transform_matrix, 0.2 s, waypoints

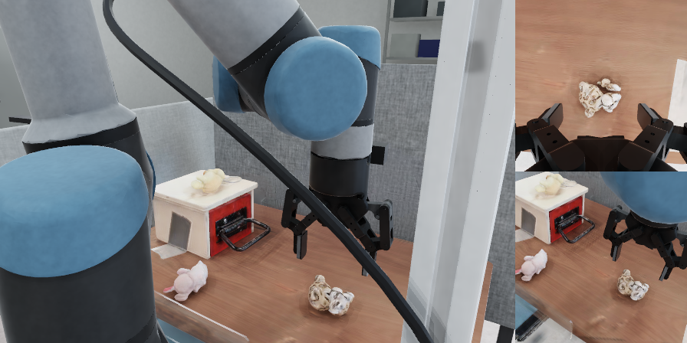R 301 -103 76, 0 0 -100, 9 -100 -1, 85. Camera -158 -280 354, 80 52 -30, 55 -84 0
matrix: 0.996 0.093 -0.004 0.301 0.093 -0.996 0.005 -0.103 -0.004 -0.005 -1.000 0.076; gripper: 0.085

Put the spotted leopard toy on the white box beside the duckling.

matrix: 0.998 0.066 -0.004 0.300 0.066 -0.998 0.005 -0.103 -0.004 -0.005 -1.000 0.060
